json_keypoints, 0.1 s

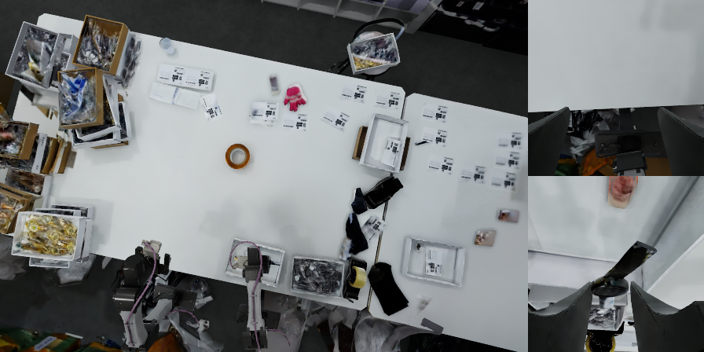R 309 -203 80, -1 -17 -99, 98 18 -4, 37. L 280 272 307, 48 -2 -88, -2 -100 1, 87. Camera 658 -103 1503, 5 2 -100, 23 -97 0
{"right": {"points": [310.3, -182.2, 198.7, 281.2, -207.9, 81.5, 337.6, -197.4, 79.3]}, "left": {"points": [221.8, 274.5, 412.2, 278.5, 218.2, 307.9, 280.7, 325.2, 306.3]}}

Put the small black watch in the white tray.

{"right": {"points": [270.8, -175.6, 189.0, 263.7, -192.4, 70.0, 283.4, -189.4, 70.1]}, "left": {"points": [221.7, 274.5, 412.4, 278.5, 218.3, 308.1, 280.7, 325.3, 306.6]}}
